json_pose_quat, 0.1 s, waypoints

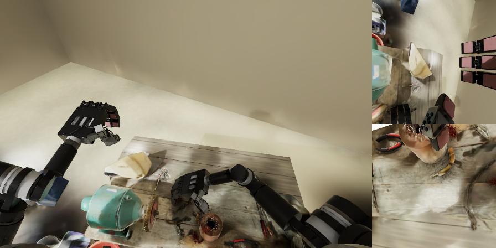R 445 -68 85, -71 32 -63, 70 16 -70, 117, tips -38 84 167, 69 208 225, 70 232 196, 66 255 168. L 603 298 440, 43 -84 -33, -82 -51 25, 65, tips -26 -97 159, -18 -165 176, -26 -185 150, -24 -204 122. Base. Camera 109 1 984, 71 0 -71, 0 -100 0
{"right": {"position": [0.445, -0.068, 0.085], "rotation": [0.403, -0.630, -0.647, 0.146], "gripper": 0.117, "thumb": [-0.038, 0.084, 0.167], "index": [0.069, 0.208, 0.225], "middle": [0.070, 0.232, 0.196], "ring": [0.066, 0.255, 0.168]}, "left": {"position": [0.603, 0.298, 0.440], "rotation": [0.367, 0.745, -0.330, 0.450], "gripper": 0.065, "thumb": [-0.026, -0.097, 0.159], "index": [-0.018, -0.165, 0.176], "middle": [-0.026, -0.185, 0.150], "ring": [-0.024, -0.204, 0.122]}, "base": [0.000, 0.000, 0.000]}

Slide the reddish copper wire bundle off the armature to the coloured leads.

{"right": {"position": [0.451, -0.068, 0.083], "rotation": [0.402, -0.630, -0.648, 0.146], "index": [0.068, 0.209, 0.226], "ring": [0.067, 0.255, 0.168]}, "left": {"position": [0.603, 0.298, 0.439], "rotation": [0.367, 0.747, -0.327, 0.448], "index": [-0.017, -0.166, 0.176], "middle": [-0.025, -0.186, 0.151], "ring": [-0.024, -0.205, 0.122]}, "base": [0.000, 0.000, 0.001]}
